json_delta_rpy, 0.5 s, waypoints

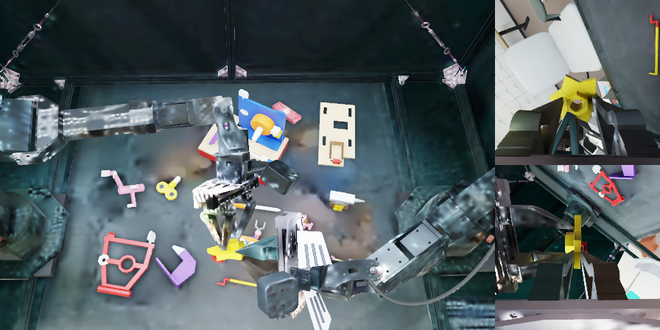R -124 -21 278, 26 86 -43, -79 -7 -62, 7. L -96 -1 270, -81 -6 -58, 54 -46 -71, 36. Camera -313 -21 961, 45 -1 -89, -1 -100 1

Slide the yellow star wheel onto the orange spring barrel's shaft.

{"right": {"position": {"x": 0.3, "y": -0.4, "z": -1.1}, "rotation": {"roll": 0.4, "pitch": 0.5, "yaw": 0.5}, "grip": 0.00}, "left": {"position": {"x": 19.7, "y": 23.2, "z": 32.3}, "rotation": {"roll": 0.4, "pitch": -5.6, "yaw": 0.7}, "grip": 0.66}}
